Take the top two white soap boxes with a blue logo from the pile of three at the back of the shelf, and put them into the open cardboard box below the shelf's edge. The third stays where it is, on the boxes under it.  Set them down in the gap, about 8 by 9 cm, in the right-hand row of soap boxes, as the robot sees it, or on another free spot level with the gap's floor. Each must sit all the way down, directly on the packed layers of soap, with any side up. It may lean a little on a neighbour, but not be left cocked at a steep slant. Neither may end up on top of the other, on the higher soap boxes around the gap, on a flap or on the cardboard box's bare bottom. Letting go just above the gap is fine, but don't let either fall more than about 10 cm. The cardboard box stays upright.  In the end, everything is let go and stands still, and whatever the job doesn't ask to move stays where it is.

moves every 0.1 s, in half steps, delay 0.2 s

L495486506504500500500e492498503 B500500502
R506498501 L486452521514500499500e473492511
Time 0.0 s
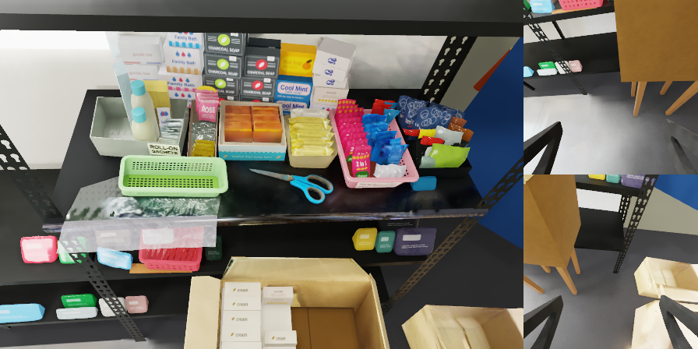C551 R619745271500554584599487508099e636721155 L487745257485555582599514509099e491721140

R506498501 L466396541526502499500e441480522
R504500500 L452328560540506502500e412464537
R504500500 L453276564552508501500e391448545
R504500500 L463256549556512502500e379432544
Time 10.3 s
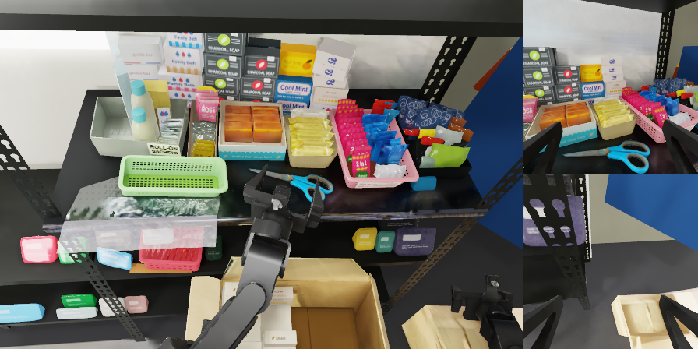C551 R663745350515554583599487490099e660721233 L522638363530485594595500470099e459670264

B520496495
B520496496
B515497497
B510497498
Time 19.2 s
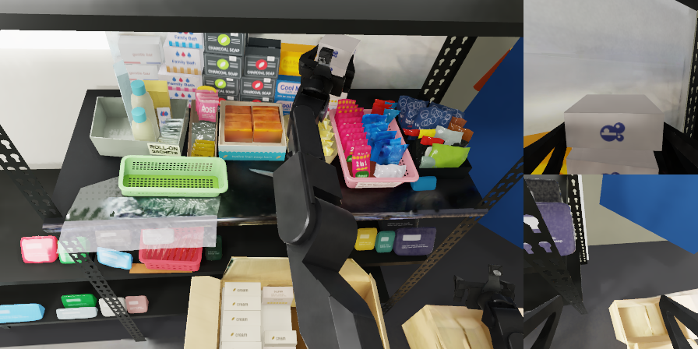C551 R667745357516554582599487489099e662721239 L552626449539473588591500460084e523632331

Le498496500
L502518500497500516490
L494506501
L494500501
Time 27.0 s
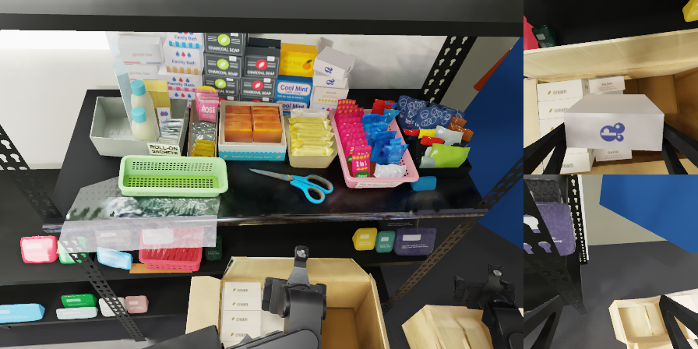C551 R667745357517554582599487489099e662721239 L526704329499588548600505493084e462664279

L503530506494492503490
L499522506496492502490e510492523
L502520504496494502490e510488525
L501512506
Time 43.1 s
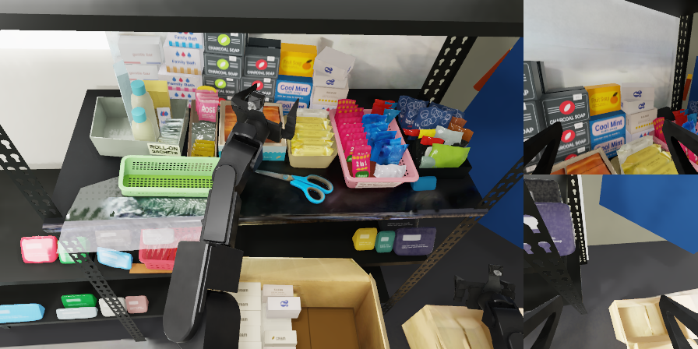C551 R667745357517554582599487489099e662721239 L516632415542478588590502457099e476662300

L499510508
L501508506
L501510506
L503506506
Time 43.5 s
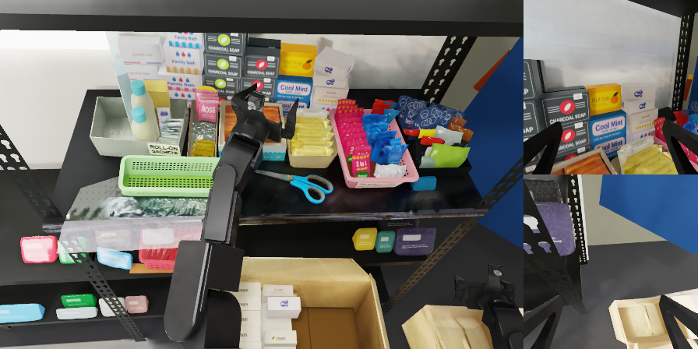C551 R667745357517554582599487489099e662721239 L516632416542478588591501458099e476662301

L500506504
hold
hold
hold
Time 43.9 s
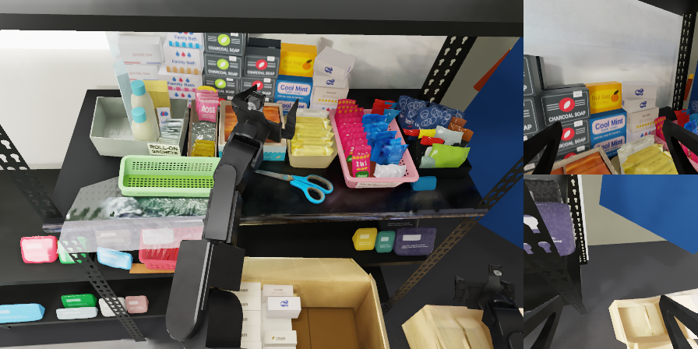C551 R667745357517554582599487489099e662721239 L516634416541478588591500458099e477662302

B503501494
B506503489
B508504483
B510506481
B510507480
B510508480
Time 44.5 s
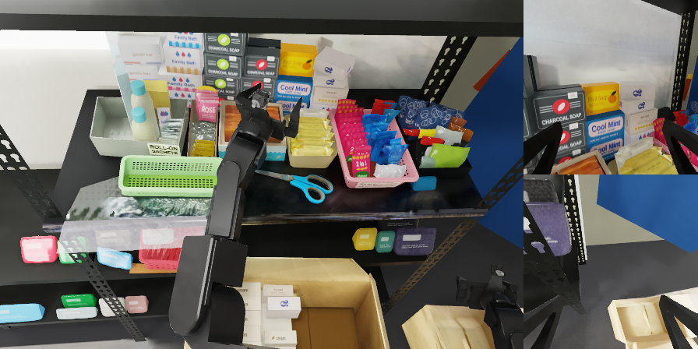C551 R669745356518554582598487487099e662721239 L519634419543478588590500456099e478662304

B510508480
B510508480
B510508480
B510508480
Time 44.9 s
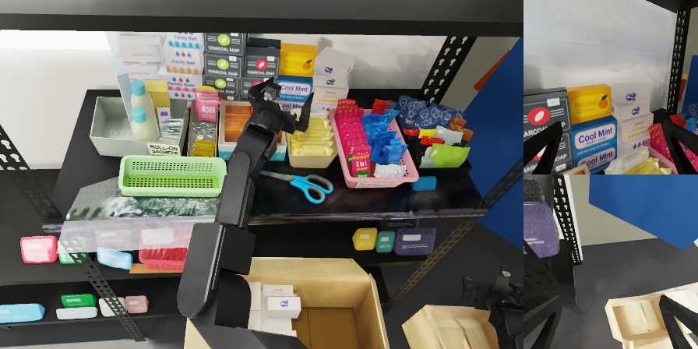C551 R674745356521554581598487483099e662721239 L526634424546478586588500453099e481662311

B510508480
B510508480
B510508480
B510508480
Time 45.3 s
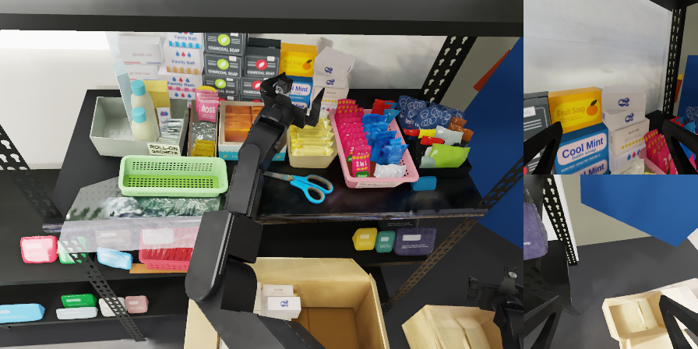C551 R678745355524554580597487479099e662721238 L533634429550478584586500449099e484662318

B508506486
B505504492
hold
hold
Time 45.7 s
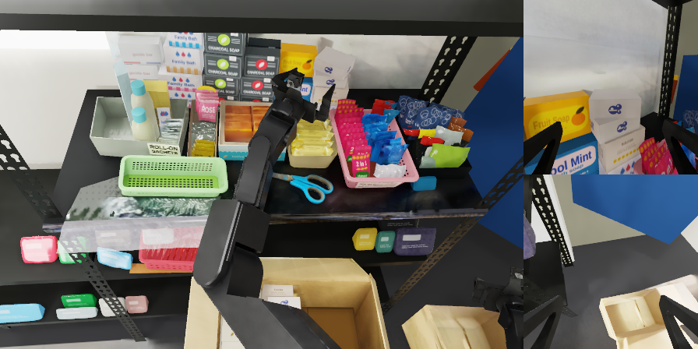C551 R682745354527554579596487476099e662721238 L539634433553478582584500446099e486662324

hold
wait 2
L516502515
L527506527498500500500
L534508533
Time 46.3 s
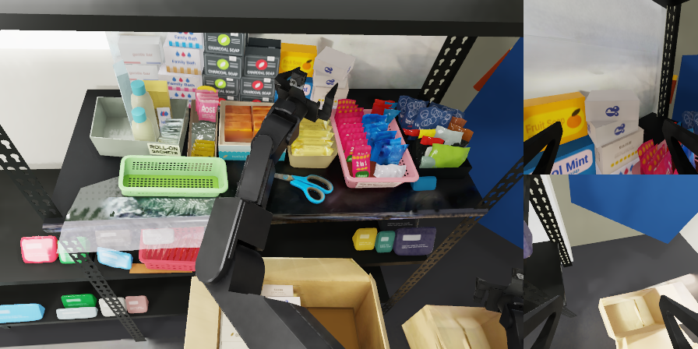C551 R683745354528554579596487475099e662721238 L541634434553478582584501446099e488662326

L529506528
L516504525
L511502522
L512500518
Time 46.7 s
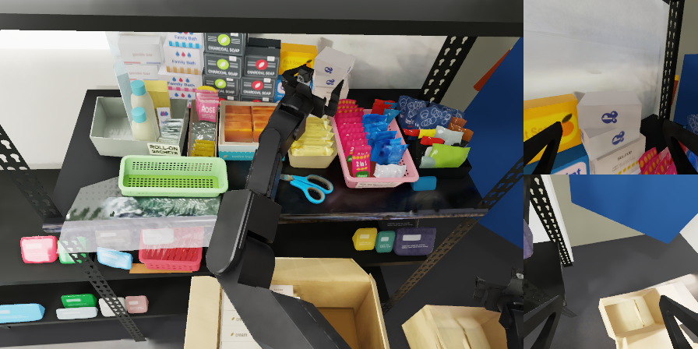C551 R683745354528554579596487475099e662721238 L546635439553478582584500445099e492661329

L513500513
L513500513
L511500514
L514500515
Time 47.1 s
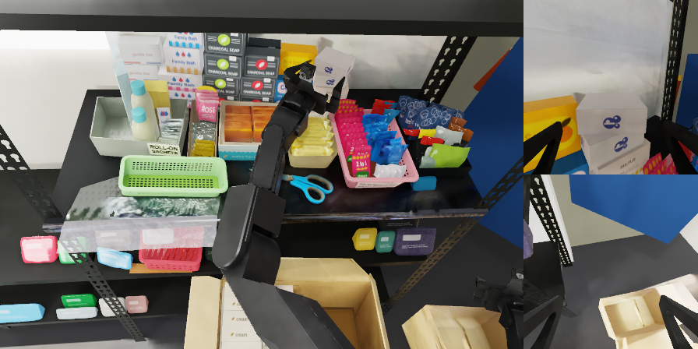C551 R683745354528554579596487475099e662721238 L547635442553479582584500446099e495659331

L512500509
L510500506
L505500503
L505498503
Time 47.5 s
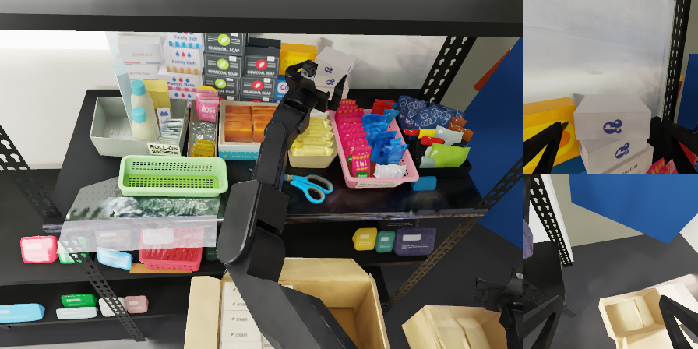C551 R683745354528554579596487475099e662721238 L548635444553479582584500446099e496658333

L506498501
L508496500
L508498500
L506496501
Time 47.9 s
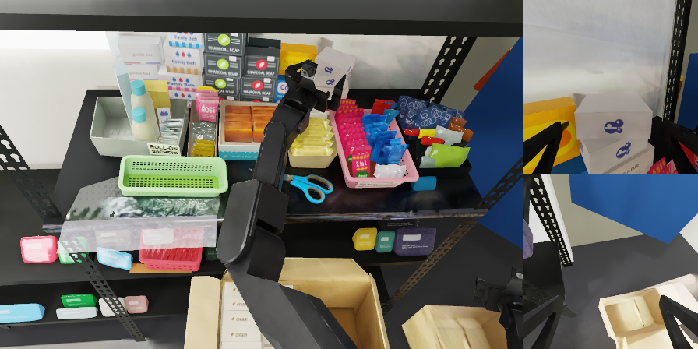C551 R683745354528554579596487475099e662721238 L548635444553479582584500446099e497658333

hold
hold
hold
hold
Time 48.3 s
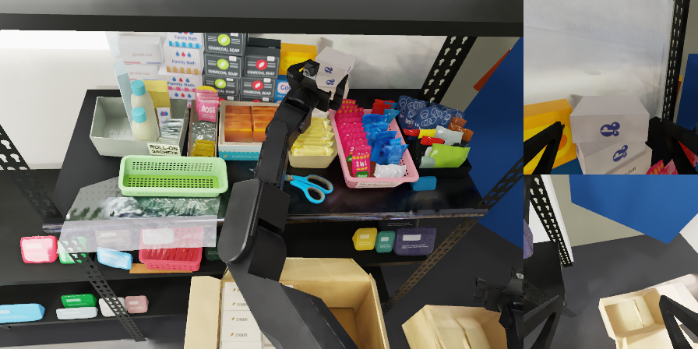C551 R683745354528554579596487475099e662721238 L549635444553479582584500445099e497658333

L504502509
L510504518
L515502521
L514502517
L507502513
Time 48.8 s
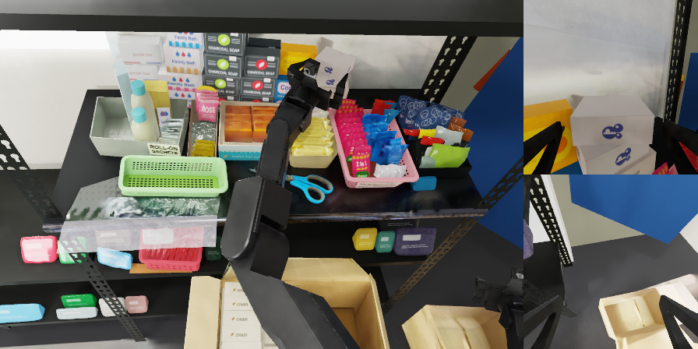C551 R683745354528554579596487475099e662721238 L550635446553479582584500446099e499657335

L502502510
L501500506500500500460
L500500502500500500460
L500500500498500500460
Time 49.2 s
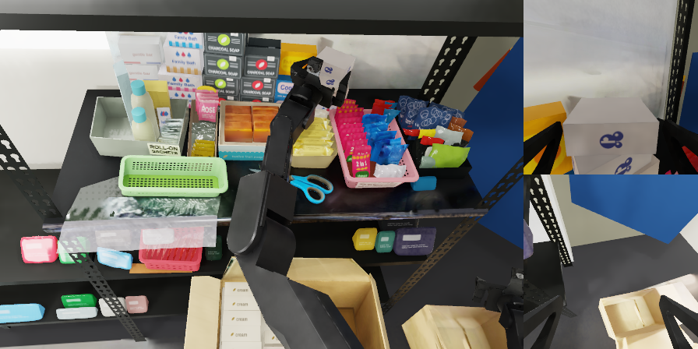C551 R683745354528554579596487475099e662721238 L551635448553479582584500446092e501655336

L502500500498500500460
L502498500500502500460
L501500498500502500460
L500492500
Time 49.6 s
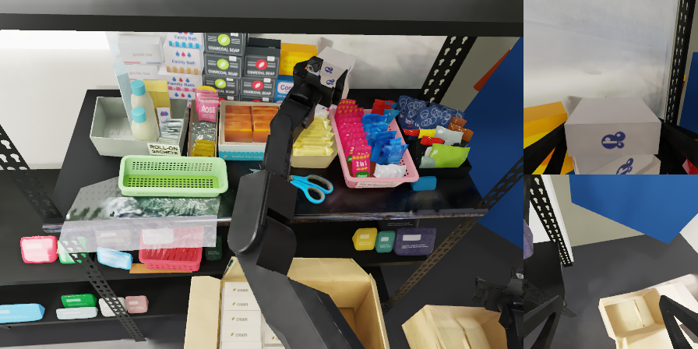C551 R683745354528554579596487475099e662721238 L552635449553479582584500446083e502655337

L500482500
L499466496
L496450493
L496456493
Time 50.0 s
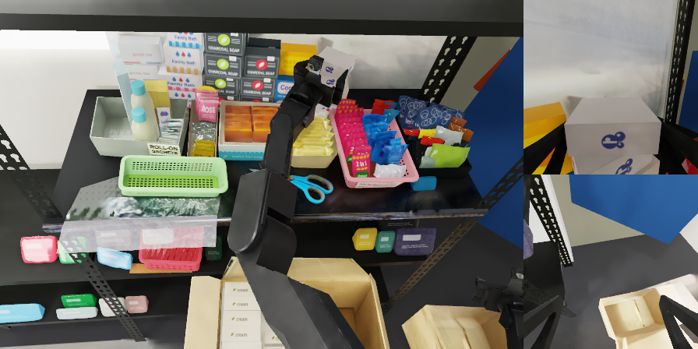C551 R683745354528554579596487475099e662721238 L552635449554481582584500445083e502654337

L500462492508502498490
L497474495
L495478495
L495478495
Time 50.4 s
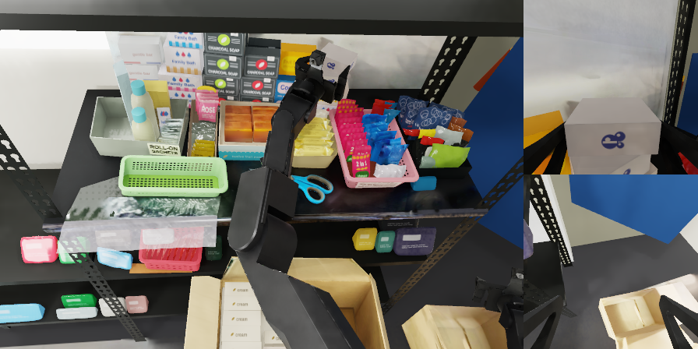C551 R683745354528554579596487475099e662721238 L552632449554481582584500445083e502653337

L495478495
L495480495
L495486497
L500494498
hold
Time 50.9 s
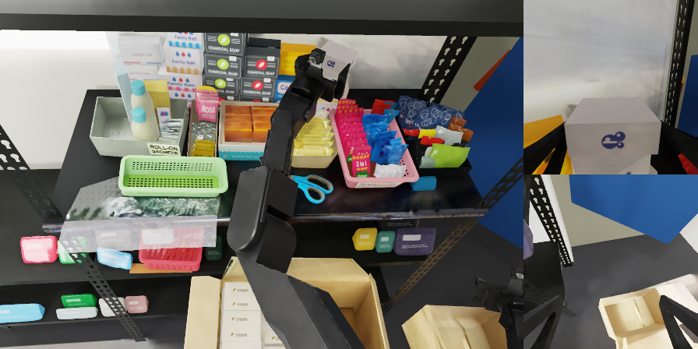C551 R683745354528554579596487475099e662721238 L552630448554480582584500445083e501653337

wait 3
B496501500
B491500500
B487500500
B483499500
B482498500
B481498500
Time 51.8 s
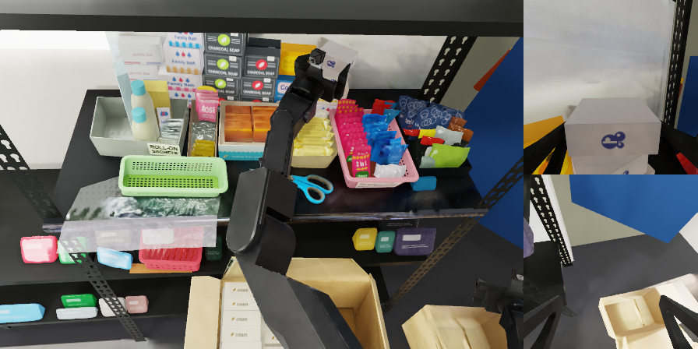C551 R682745352528554579596487475099e662721237 L551630447554480582584501445083e501653336

B481498500
B481498500
B481498500
B481498500
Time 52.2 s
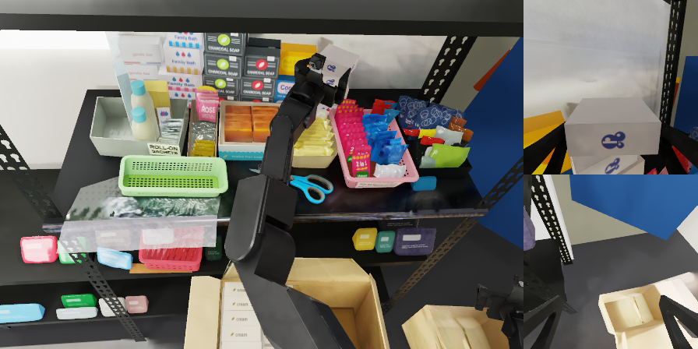C551 R682745348528554579596487475099e661721232 L551630442554480582584501445083e500653331

B481498500
B486499500
B490500500
B495500500
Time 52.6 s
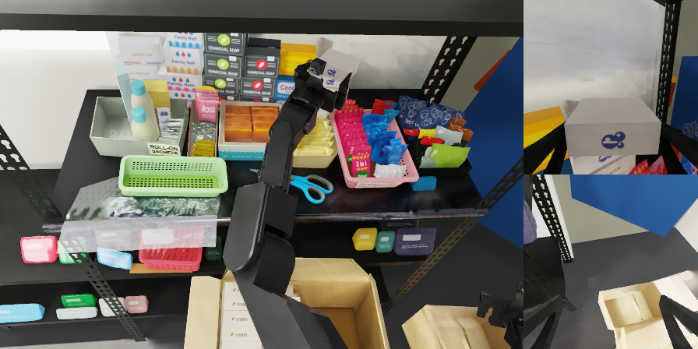C551 R682745343528554579596487475099e661721228 L551630438554480582584501445083e500653327

hold
hold
hold
L489498472495498503490
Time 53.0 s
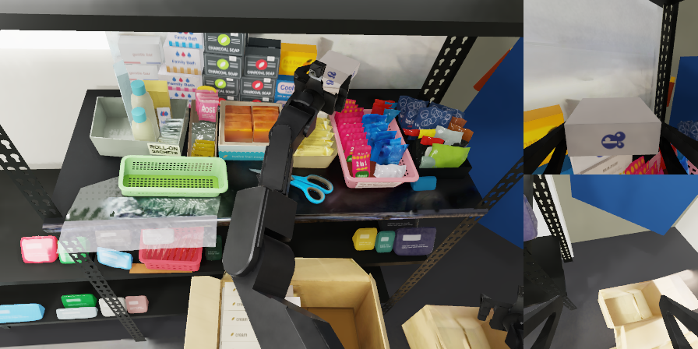C551 R682745342528554579596487475099e661721226 L551630436554480582584501445083e499653324

L479496445491498506490
L473494422494502508490
L484496450497500505490
L492496448496500507490
L488506439486500510490
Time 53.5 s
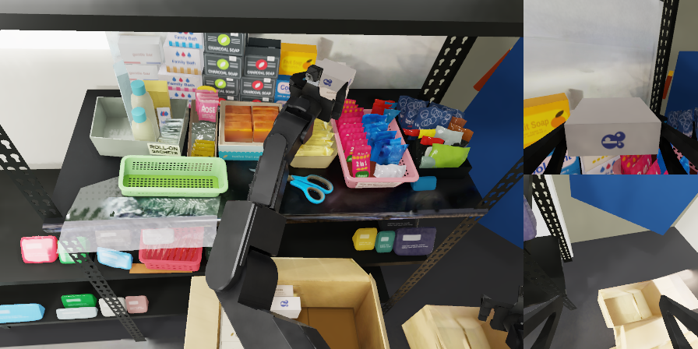C551 R682745342528554579596487475099e661721226 L546629427553487584585499447083e491657319

L479510421486502511490
L480502451496500507490
L489502451494500510490
L486516442484498512490
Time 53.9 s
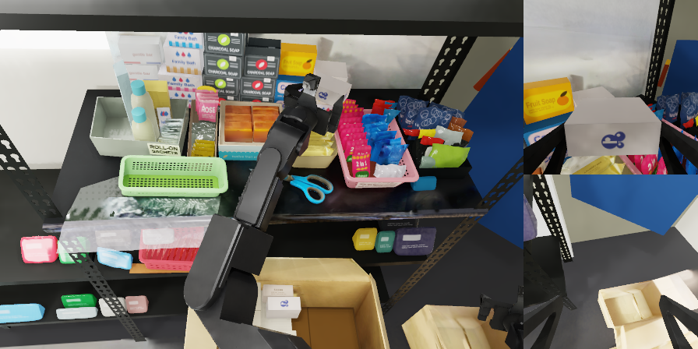C551 R682745342528554579596487475099e661721226 L543630416552497585585499447083e483659312

L480522424483498514490
L484508450490498509490
L491504451492500508490
L486516442484500510490
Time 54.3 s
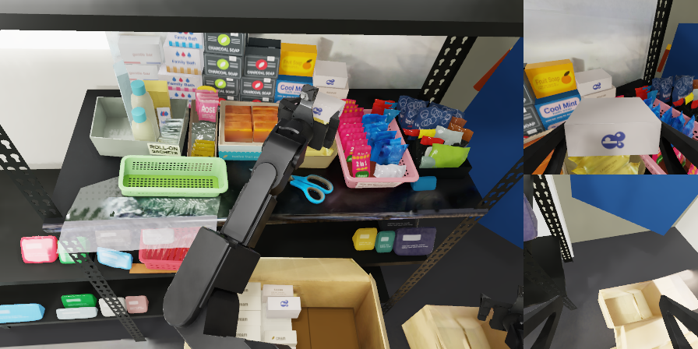C551 R681745342528554579596487476099e661721226 L539633406550509586586499449083e475659305

L479522427481498515490
L483508453490498511490
L489504451492500508490
L482520442482498510490
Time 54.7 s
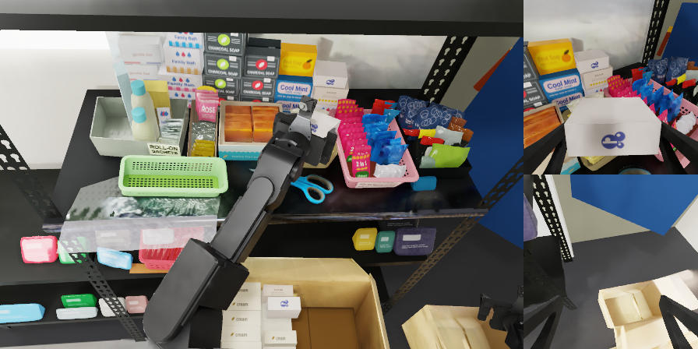C551 R681745342528554579596487476099e661721226 L536636395548522585587499451083e469656298

L475524428481498515490
L483508455490498511490
L487510454490498511490
L485522444482498510490
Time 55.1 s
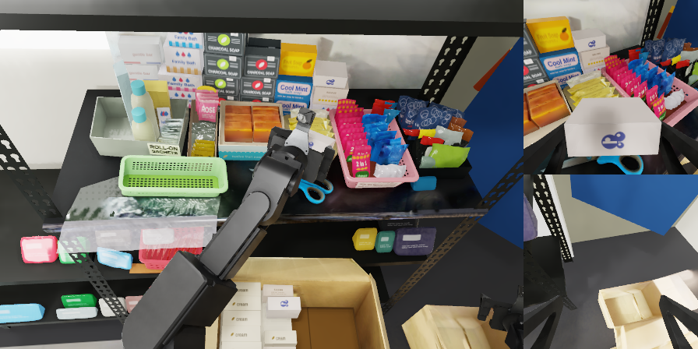C551 R681745342528554579596487476099e661721226 L533639384546534582588499452083e463652291

L479526429481498515490
L484512457490498509490
L490518455488498509490
L485530446480496511490
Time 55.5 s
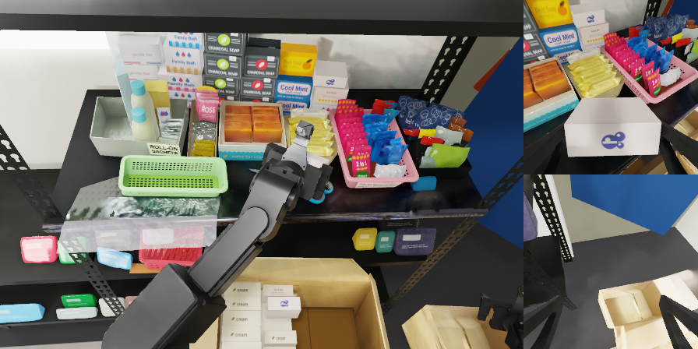C551 R681745342528554579596487476099e661721226 L530642374542546579589499454083e458647285

L484536430479496515490
L486518458490498509490
L492524459488498509490
L486538450480494511490
